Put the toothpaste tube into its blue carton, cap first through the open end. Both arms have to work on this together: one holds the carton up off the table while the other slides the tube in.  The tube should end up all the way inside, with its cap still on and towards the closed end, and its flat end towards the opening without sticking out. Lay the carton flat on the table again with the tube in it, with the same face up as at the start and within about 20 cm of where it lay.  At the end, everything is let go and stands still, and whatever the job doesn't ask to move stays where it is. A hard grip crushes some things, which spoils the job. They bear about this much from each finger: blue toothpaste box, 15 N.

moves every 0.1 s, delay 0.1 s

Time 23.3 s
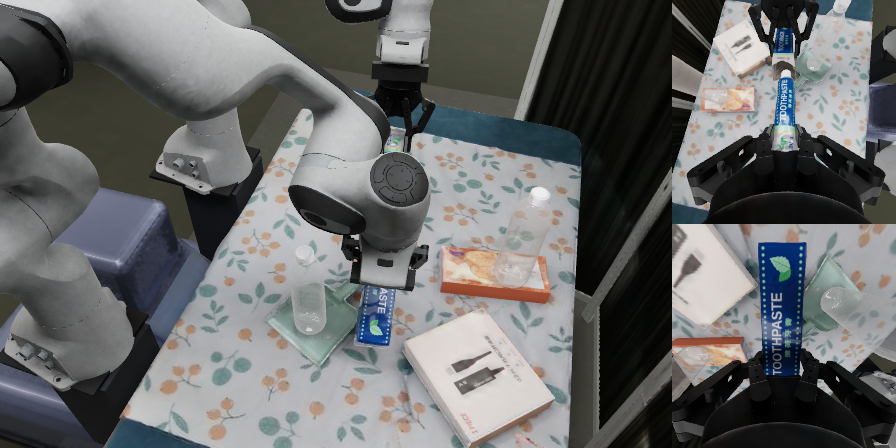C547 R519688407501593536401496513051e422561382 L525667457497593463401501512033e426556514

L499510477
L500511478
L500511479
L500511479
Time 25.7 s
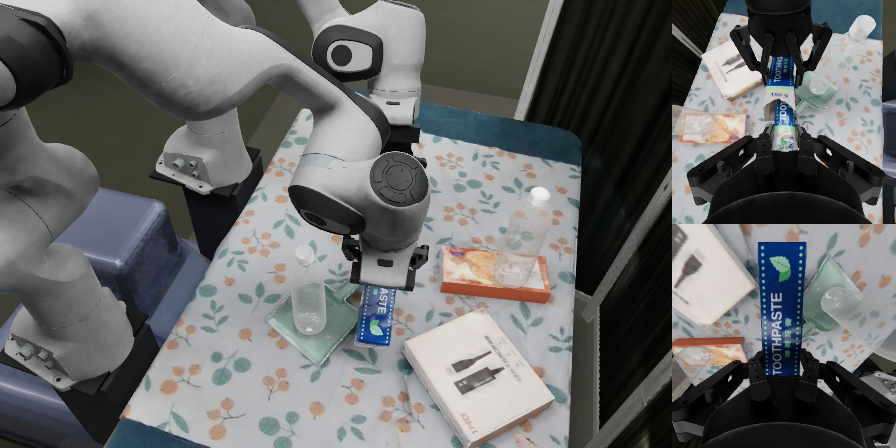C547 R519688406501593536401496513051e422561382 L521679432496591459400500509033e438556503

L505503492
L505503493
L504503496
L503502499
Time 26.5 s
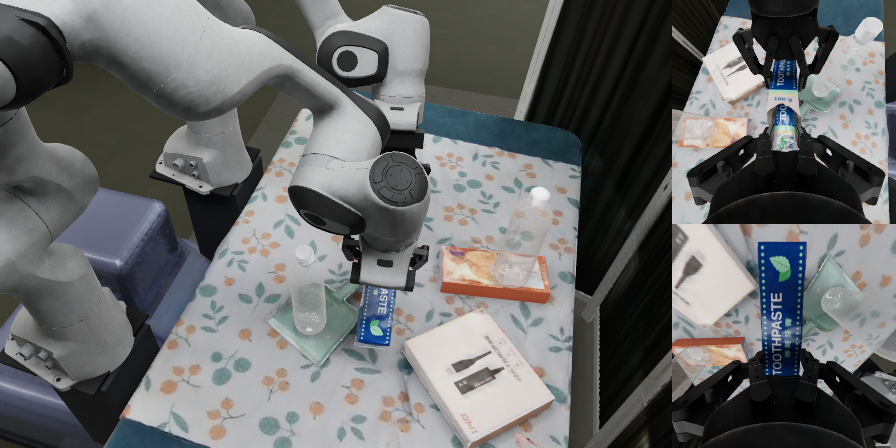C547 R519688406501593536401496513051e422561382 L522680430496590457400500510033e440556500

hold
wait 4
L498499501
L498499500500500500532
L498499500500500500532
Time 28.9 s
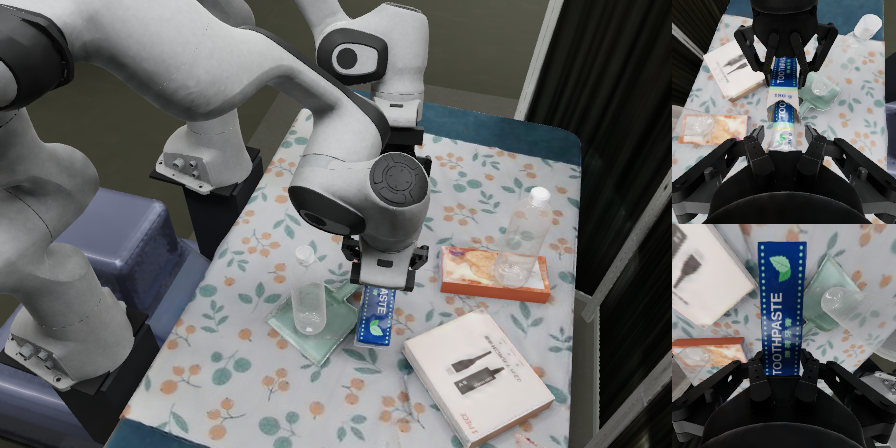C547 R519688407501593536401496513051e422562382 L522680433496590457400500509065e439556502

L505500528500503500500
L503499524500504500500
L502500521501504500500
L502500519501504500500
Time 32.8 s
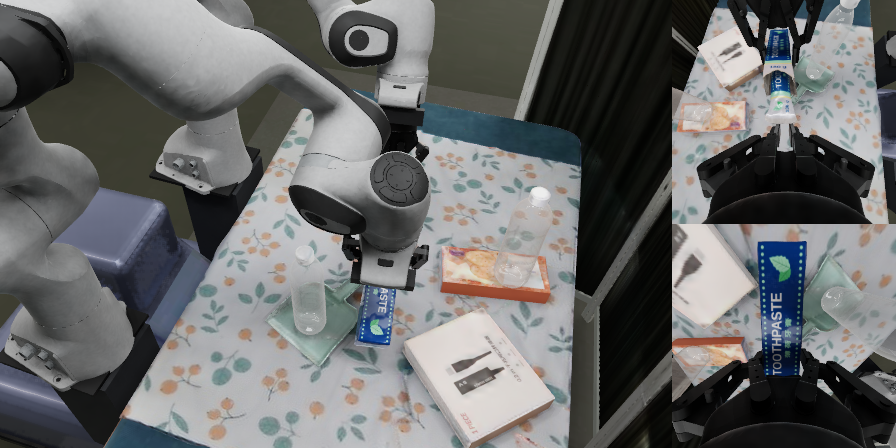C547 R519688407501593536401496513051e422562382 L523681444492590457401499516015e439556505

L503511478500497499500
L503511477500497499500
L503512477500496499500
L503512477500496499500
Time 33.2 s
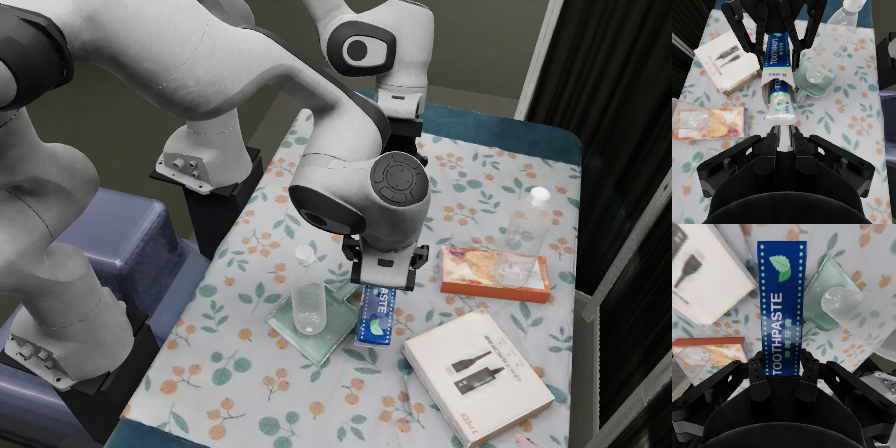C547 R519688407501593536401496513051e422562382 L522682438492590457401499516015e441556502

L503512477500496500500
L503512478500496500500
L503511480500496500500
L504509486500496499500
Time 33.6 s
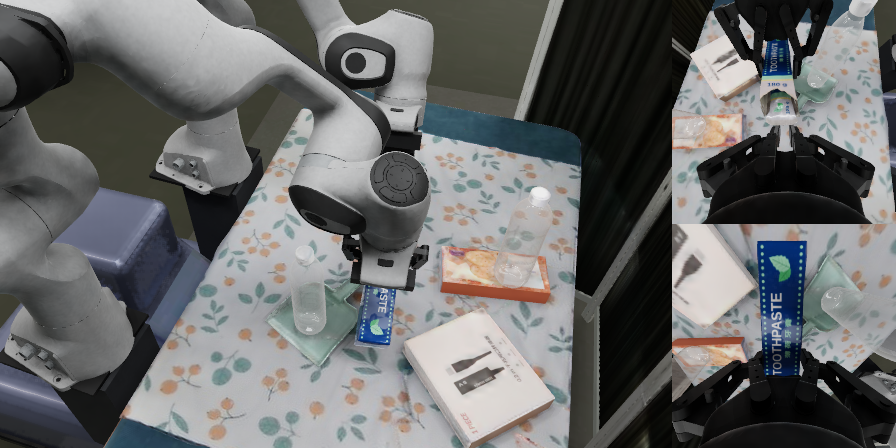C547 R519688407501593536401496513051e422562382 L521685433492590457401499517015e443556499

L504507490500496499500
R500498501503500500500 L506500498500496499500
R500497501506500499500 L506494503499496499500
R501494501509501498500 L508483514499496500540
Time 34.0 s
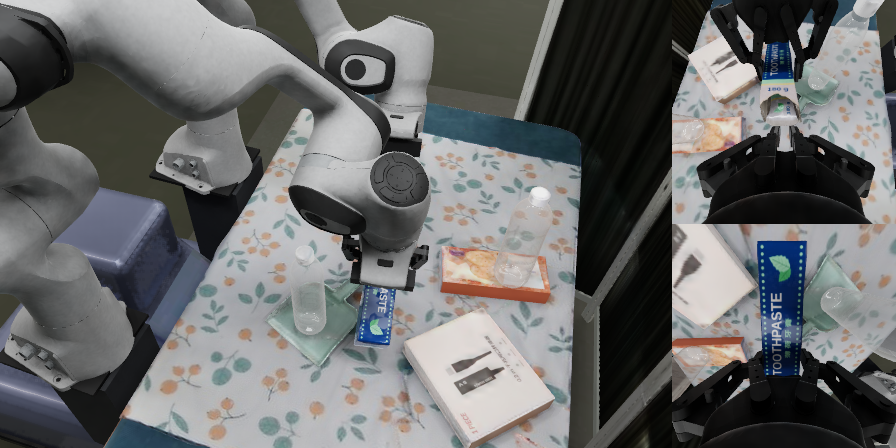C547 R519688407501593537401496513051e422562382 L521685432492590458401499517015e444557498

R502492501512500497500 L508473524498496500540
R502493500510500498500 L506473524498496500540
R502493501511500497500 L504467527497496501540
R503492503512499497500 L500467528498497501540
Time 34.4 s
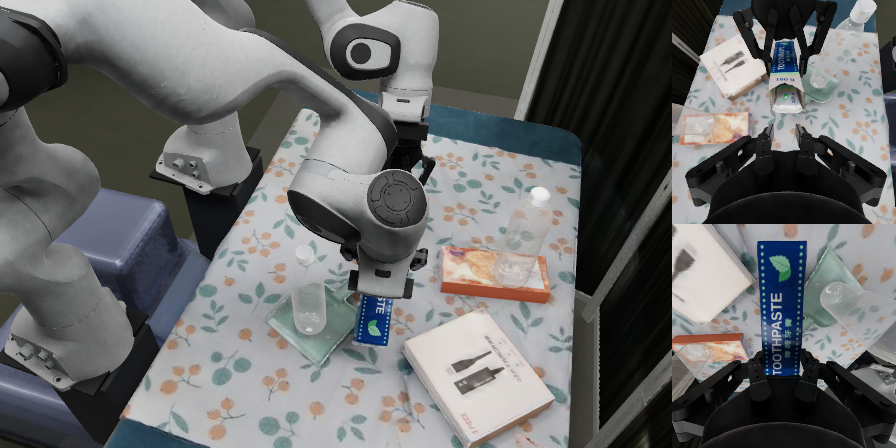C547 R518687406502589545401495514051e422561381 L525678437493589456401500516044e440556503

R503493503511499497500 L498471526498497501540
R503493502509499497500 L497474525498497501533
R504494503508500497500 L496478522499497501524
R504495503507500498500 L495481520499498501515
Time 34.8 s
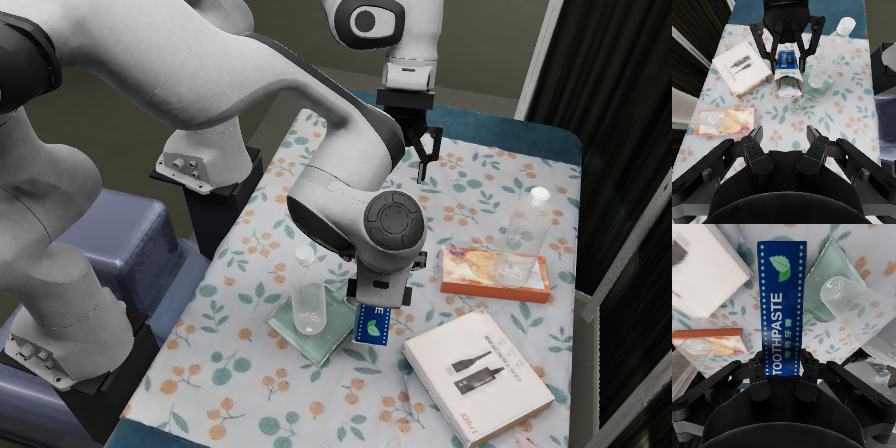C547 R518685406503585553401495513051e422561380 L526670444493588454401501515078e435556509

R504496503506500498500 L495484517500498501507
R504496503506500498500 L496487514
R505497503505500498500 L496491511500497501500
R505498502504500498500 L496492510500497502500
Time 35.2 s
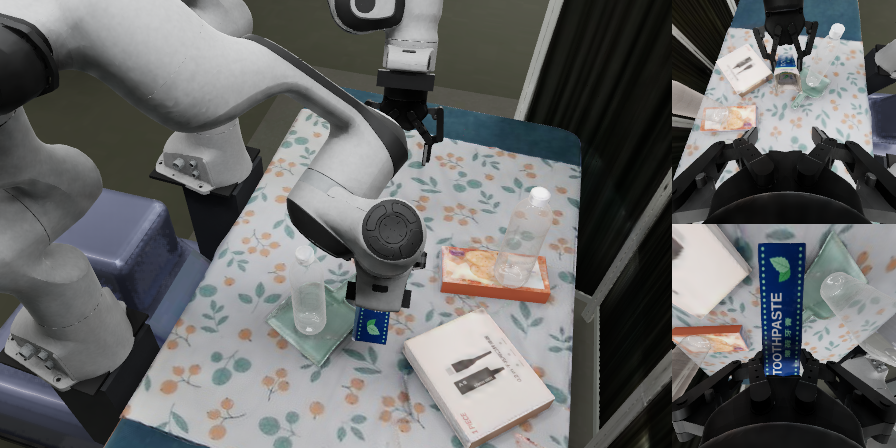C547 R518685407503583556401495513051e422561379 L526666448493588453401501516085e431556512

R505498502503500498500 L496493510500497502500
R504499502503500498500 L497492510
R503500501 L498491510
R502501501 L499492508
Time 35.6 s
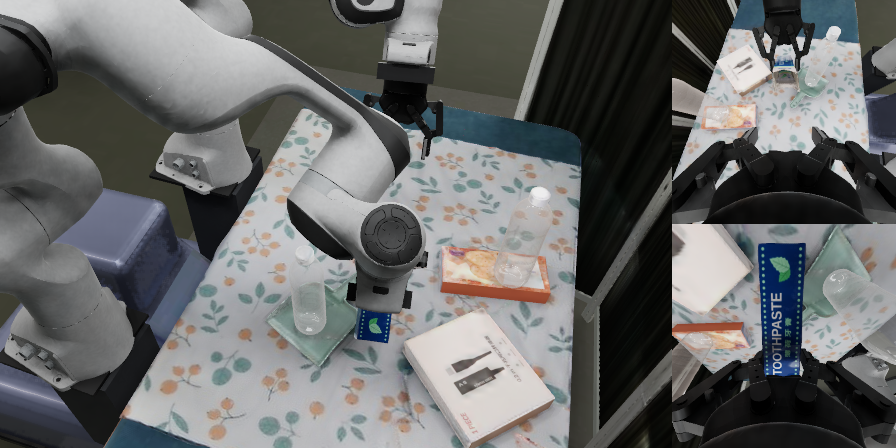C547 R519684407504582557401496513051e422561379 L526664449493588453401500515085e430556513

R501502501 L499494506
R501502501 L499496504
R501502501 L498498503
L498498503
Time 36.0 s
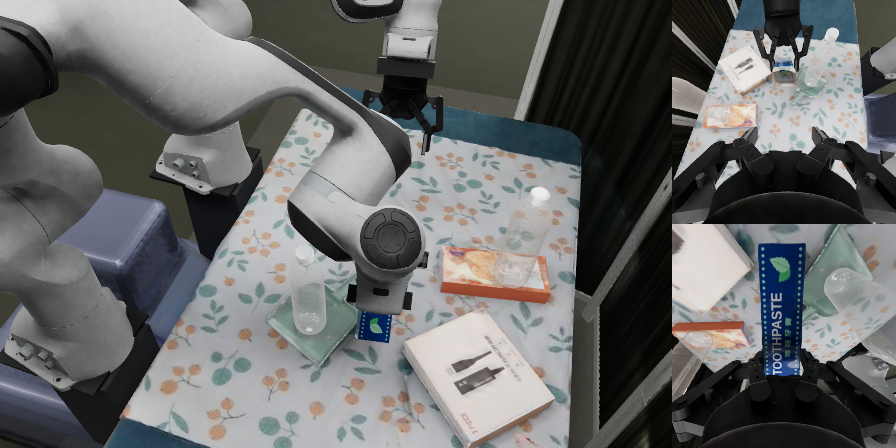C547 R519684407504581558401496512051e422562379 L526663450493588453401500515085e429556514

L499498503
L499499502
hold
hold
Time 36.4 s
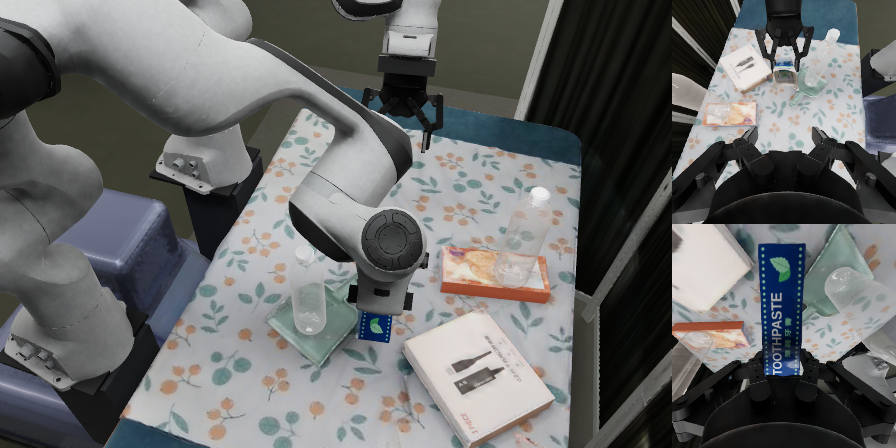C547 R519684407504581558401496513051e422562379 L526662451493588453401499513085e428556514

hold
L498501500
hold
hold
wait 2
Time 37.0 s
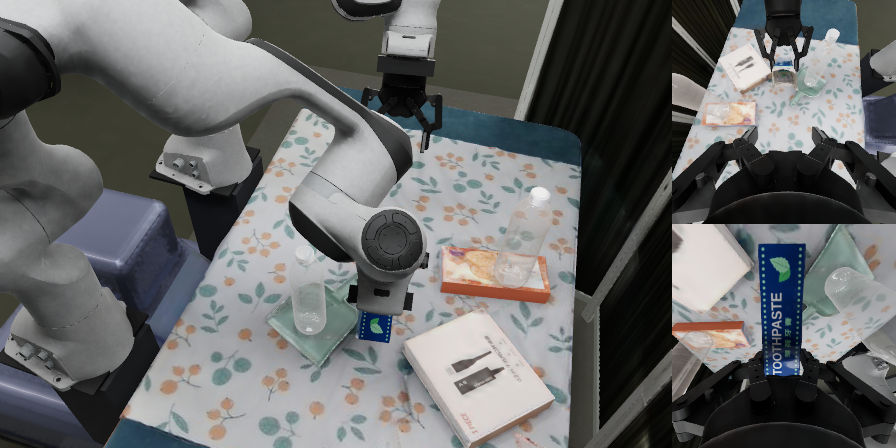C547 R519684407504581558401496513051e422562379 L525663451493588453401499513085e428556514

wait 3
R498501504499500500500
R497501508498499500500
R492504520496499500500
R488506530494498500500
R484509539492498500500
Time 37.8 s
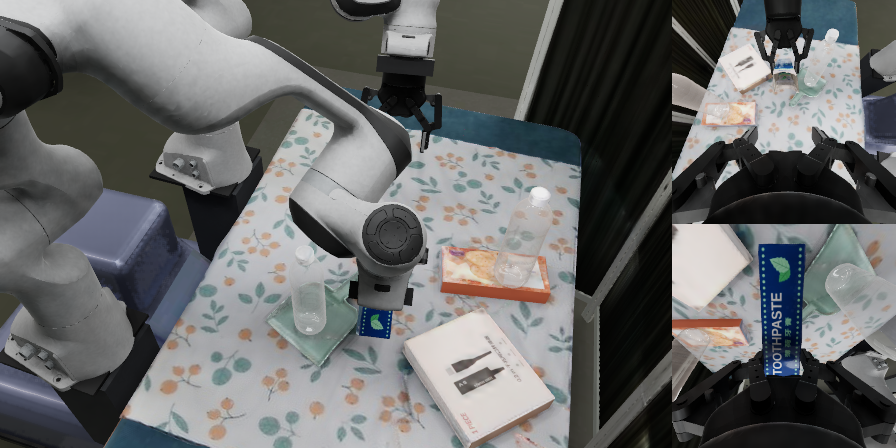C547 R519685411503582558401497510051e422562380 L525663451493588453401499513085e428556514

R480509543490499501500
R480507538490500501500
R479506536490500501500
R479506534489500501500
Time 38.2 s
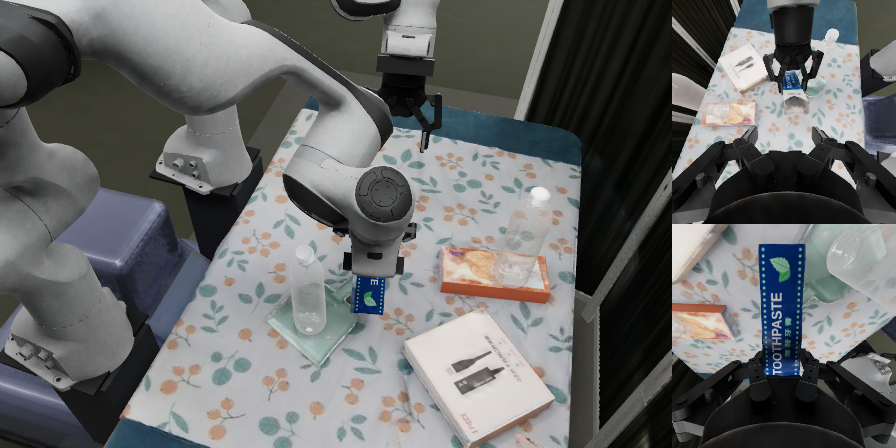C547 R514688426501585553400497506051e422561384 L525663451493588453401499513085e428556514

R481506529489500500500
R481507530489500500500
R480507532489500500500
R482506529490500500500
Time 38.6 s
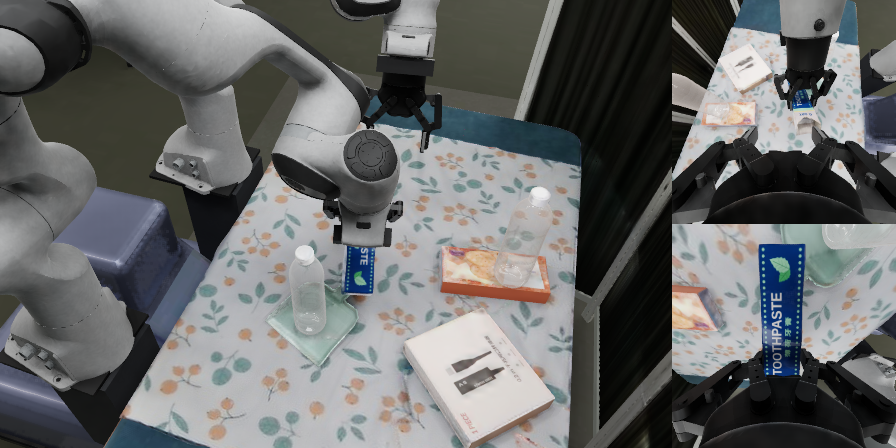C547 R509690437500588547400498504051e421561388 L525663451493588453401499513085e428556514

R479507530489499500500
R477508531488499500500
R478509527489499500500
R473510526488499499500
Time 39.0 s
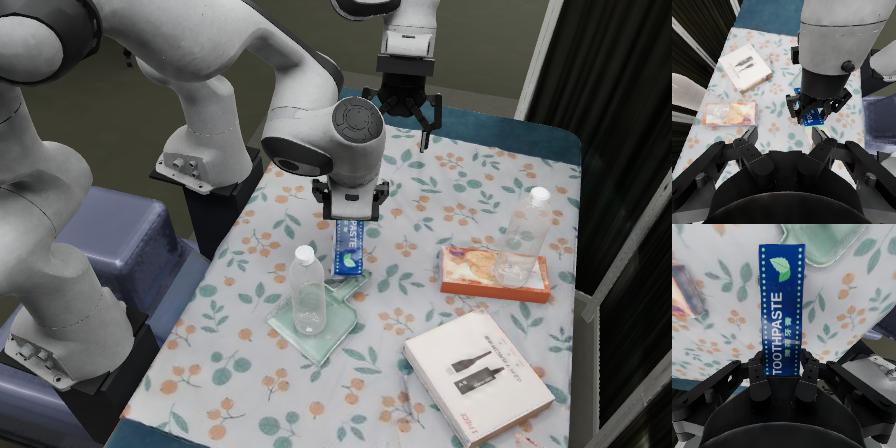C547 R504691447498591540400497501051e420561391 L525663451493588453401499513085e428556514

R469512524487499499500
R470512520488499499500
R465512515487499499500
R461512509487498498500
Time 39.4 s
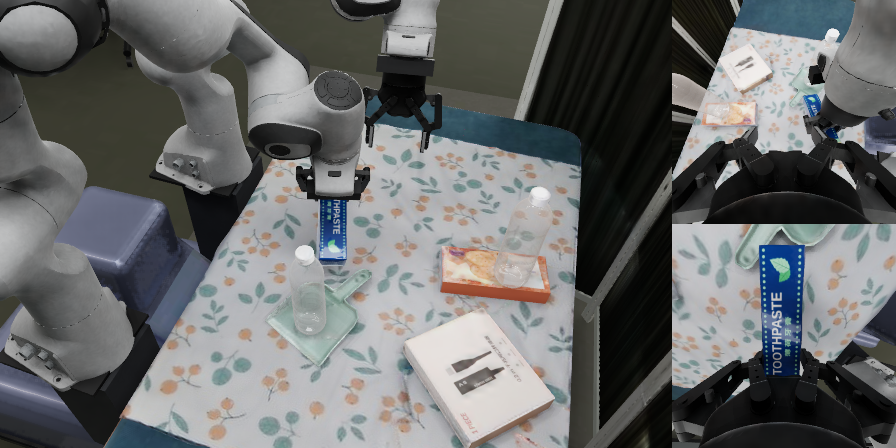C547 R494695456496595530400497497051e419561395 L525663451493588453401499513085e428556514

R463511504488499498500
R460510496487499498500
R457509490487498497500
R461507487488499497500
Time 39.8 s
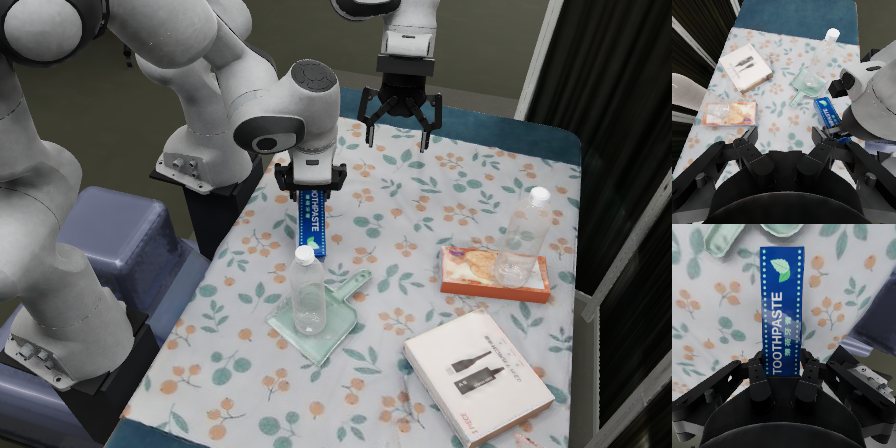C547 R483700458494598519400495493051e417560397 L526663451493588453401499513085e428556514

R459506485488498496500
R457506484487498496500
R461505484488499496500
R463510485489499496500
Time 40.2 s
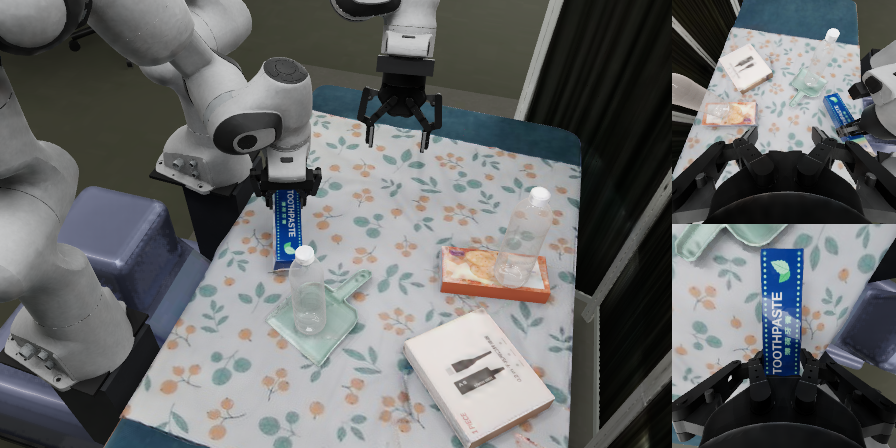C547 R470703455493599508401494489051e412559399 L526663451493588453401499513085e428556514

R467513485490499496500
R477511488492500496500
R485515491495501496500
R493516494497501496500
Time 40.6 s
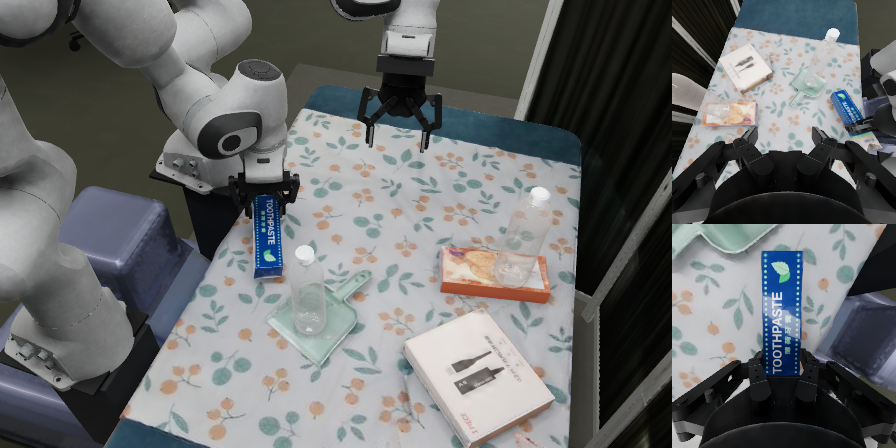C547 R462707452495600500401495487051e410559399 L526663451493588453401499513085e428556514

R496519496498501497500
R497518498
R498517499
R498516500
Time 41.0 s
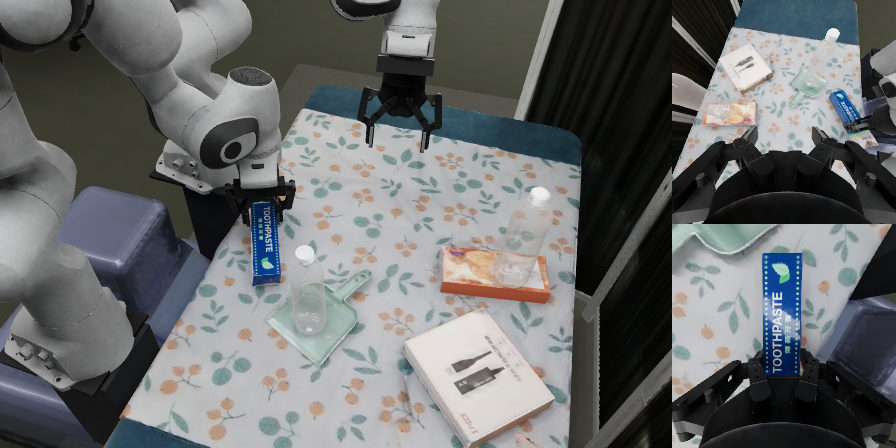C547 R462711451496600498401496486051e413560399 L526663451493588453401499513085e428556514

R498514501
R498512501
R499512501
R499512501
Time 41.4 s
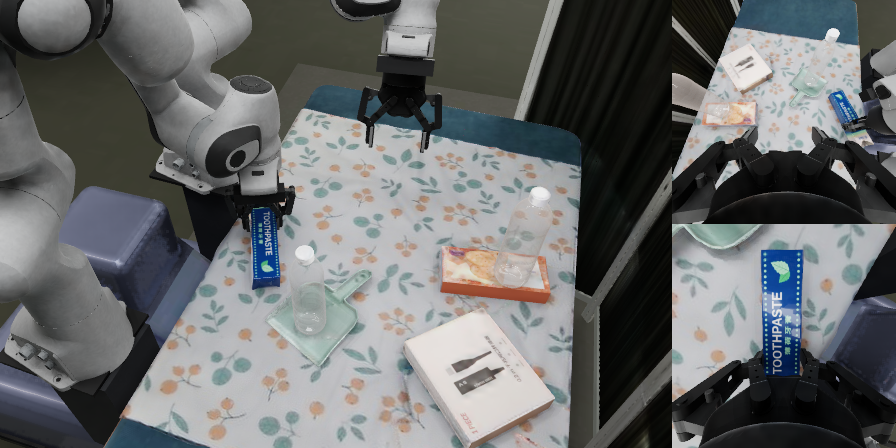C547 R461714451497600498401496486051e418561399 L526663451493588453401499513085e428556514

R500511502
R500509502
R500506502
R500504502
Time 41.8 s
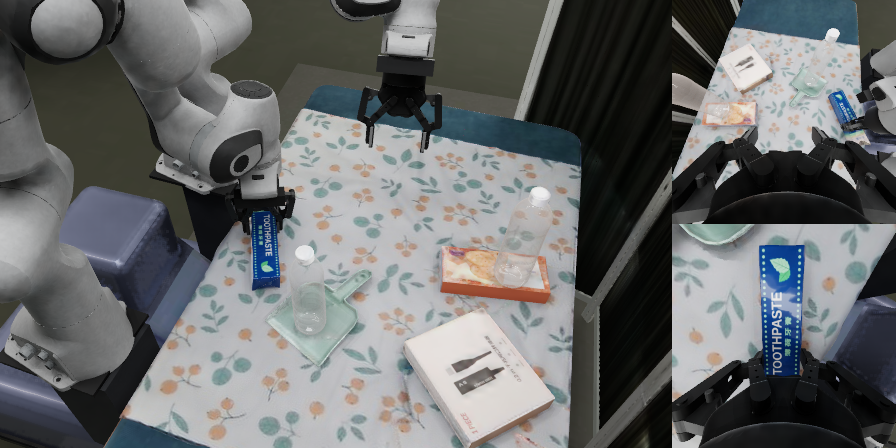C547 R461716451496600498401496486051e420562400 L526663451493588453401499513085e428556514

R500503502
R500503502
R499503502
R499502502
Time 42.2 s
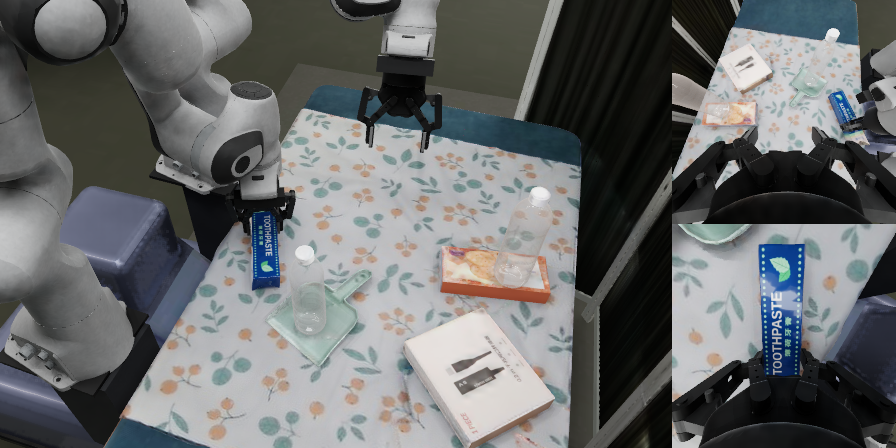C547 R461716451497600498401497487051e421562400 L526663451493588453401499513085e428556514

hold
hold
hold
R500501501501501500534
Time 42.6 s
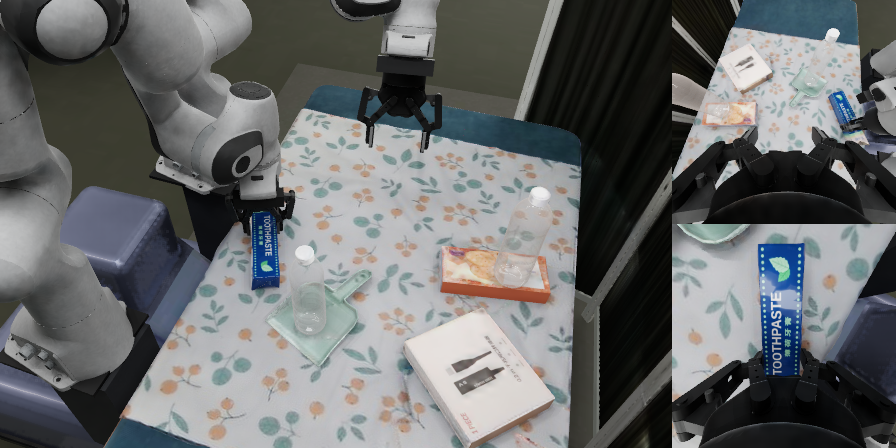C547 R461716451497600498401497488051e421562400 L526663451493588453401499513085e428556514

R499501501501500501534
R499501500500500501530
R500500498500500501521
R501499498500500500512
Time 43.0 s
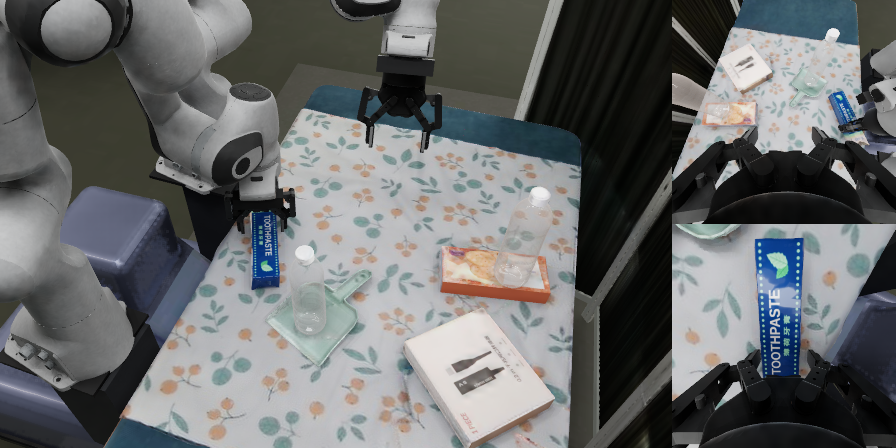C547 R461717452497600499401497488081e422563400 L526663451493588453401499513085e428556514

R501498498
R501498498
R501498498
R501498498
R501498498
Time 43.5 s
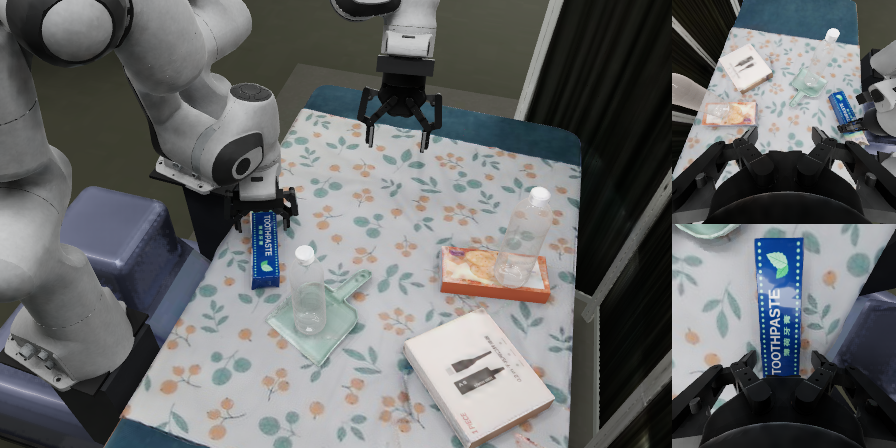C547 R461717452497600499401497489085e422563400 L525663451493588453401499513085e428556514

R500498499
R500498499
hold
R500493499
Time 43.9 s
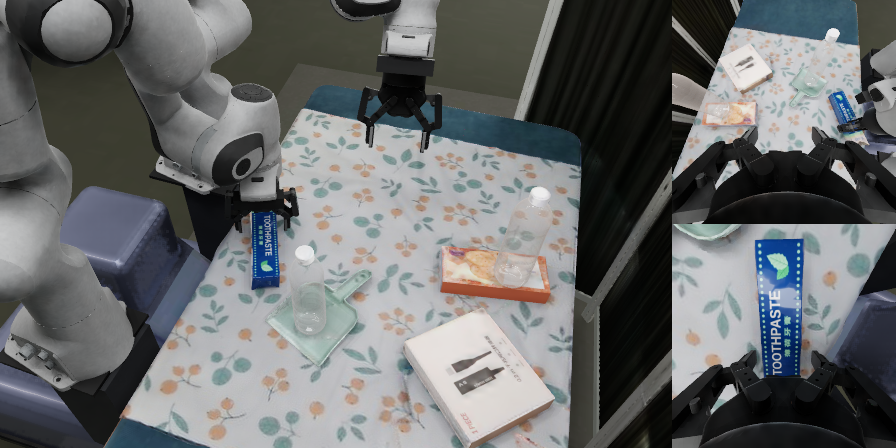C547 R461717452497600499401497489085e421562400 L525663451493588453401499513085e428556514

R499489499
R499475498
R498464495
R497449493497499499500
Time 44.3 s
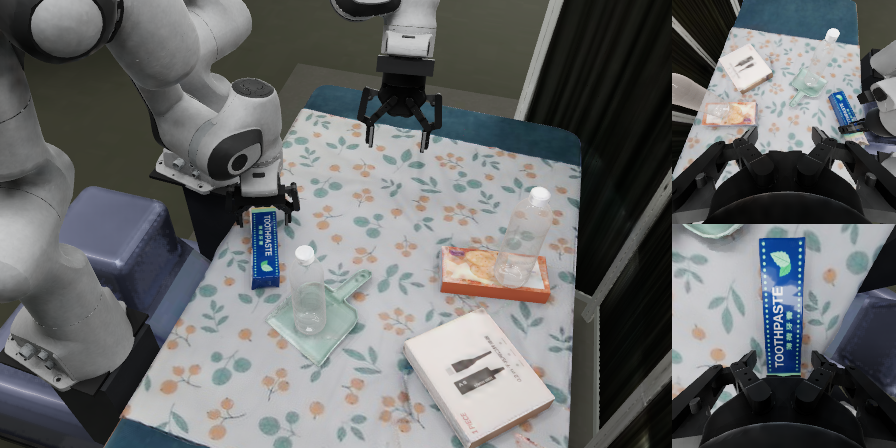C547 R462712454495600502401496489085e414560400 L525663451493588453401499513085e428556514

R497438491496499498500
R497436490496498498500
R497438491496498498500
R497451494497499498500
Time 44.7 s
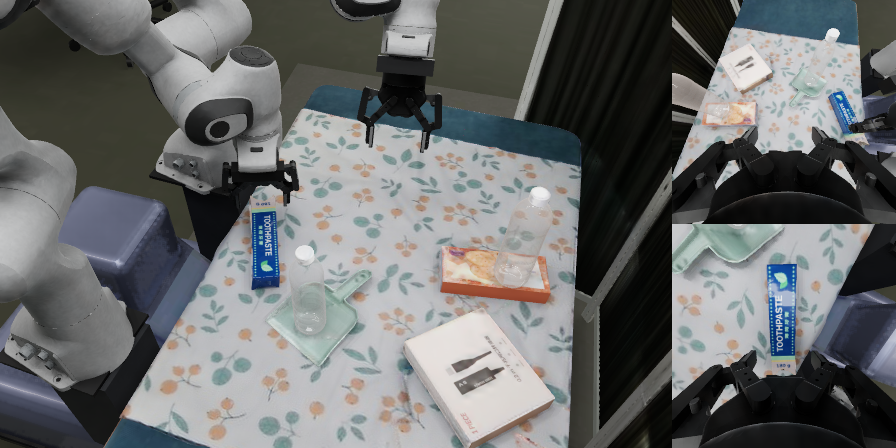C547 R462695453496600500401496489085e395557399 L525663451493588453401499513085e428556514

R496464496
R496480496
R496491497
R496497498
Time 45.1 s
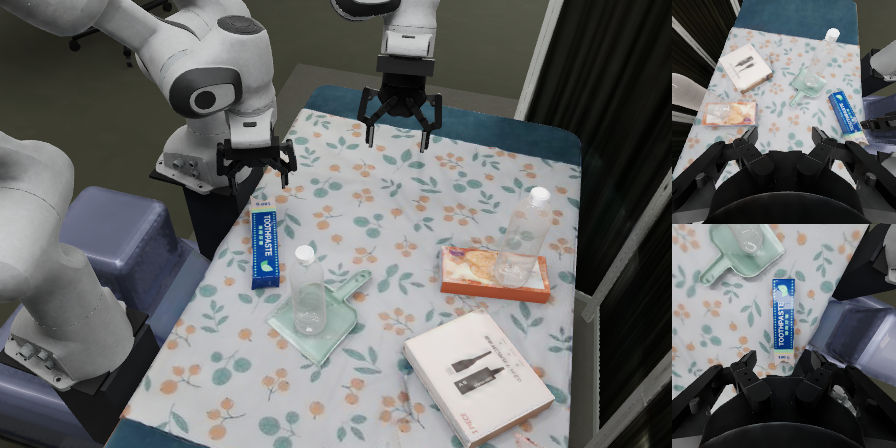C547 R462687452499600499401499488085e383557399 L525663451493588453401499513085e428556514

R495499498
R495499498
R495499499
R496499500
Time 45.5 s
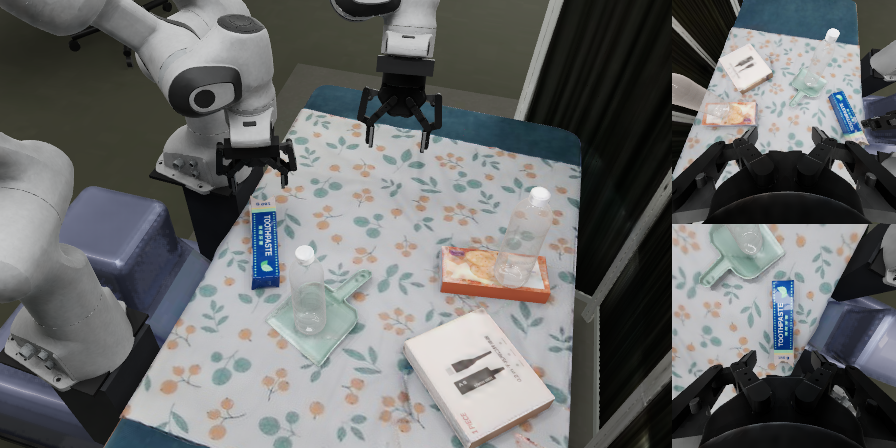C547 R462687451498600499401498488085e382557398 L525663451493588453401499513085e428556514

R498499500
hold
hold
hold
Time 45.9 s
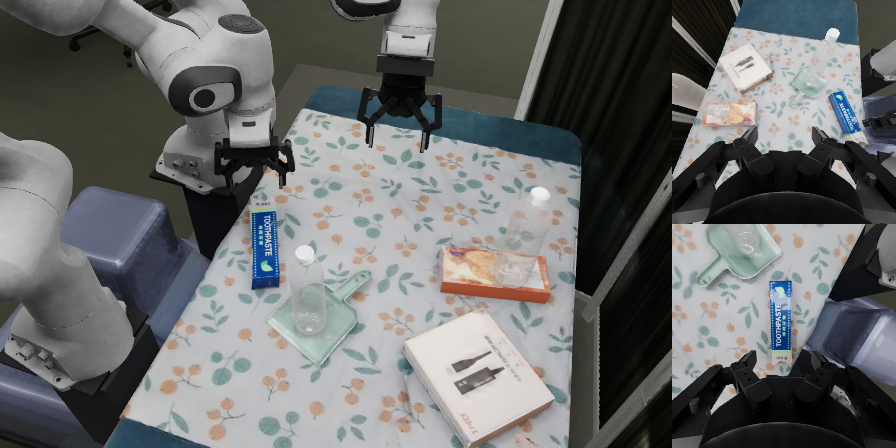C547 R461687451497600499401497488085e382557398 L525663451493588453401499513085e428556514

hold
hold
hold
hold
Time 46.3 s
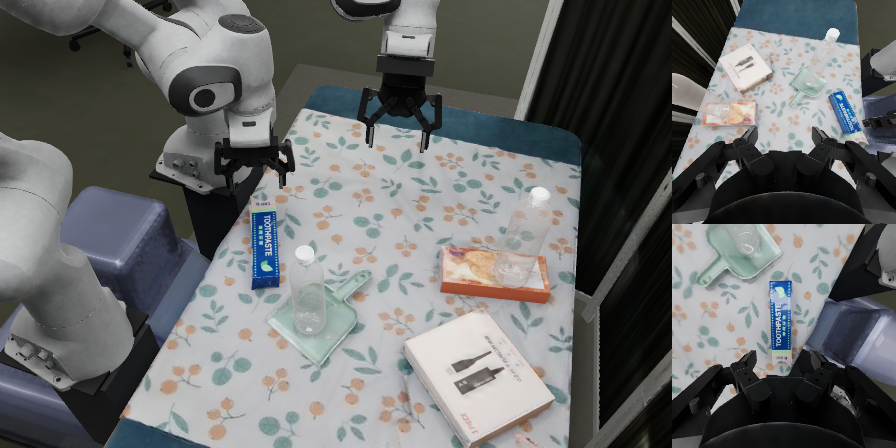C547 R461687451497600499401497488085e382557398 L525663451493588453401499513085e428556514

hold
hold
hold
hold
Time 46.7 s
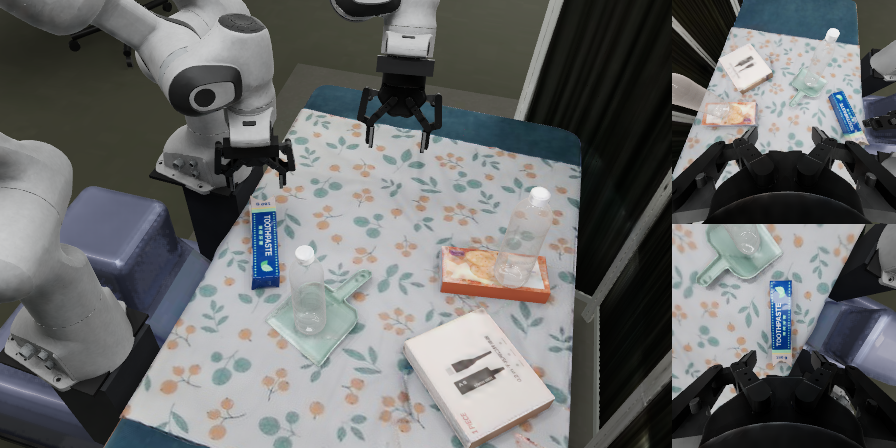C547 R461686451497600499401497488085e382557398 L525663451493588453401499513085e428556514

hold
hold
hold
hold
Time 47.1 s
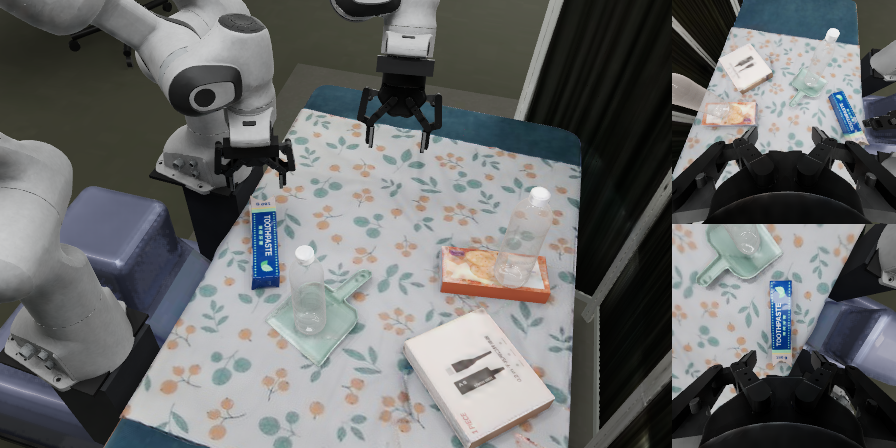C547 R461686451497600499401497488085e382557398 L525663451493588453401499513085e428556514

done
